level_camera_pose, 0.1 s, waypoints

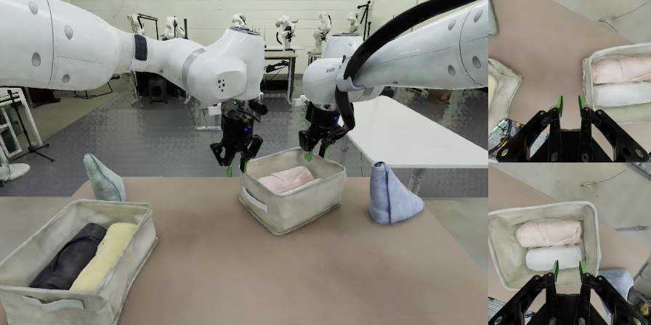R 216 379 741, -6 99 16, 91 -1 42, 49. L -24 369 637, -7 98 16, 90 0 44, 38. Camera 556, 0 48 88, 100 0 0
R554595435494599516591499542049 L494592409493598516590500544038

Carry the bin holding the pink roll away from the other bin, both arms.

R563595443493599515590500543048 L501592412493599515588500547038
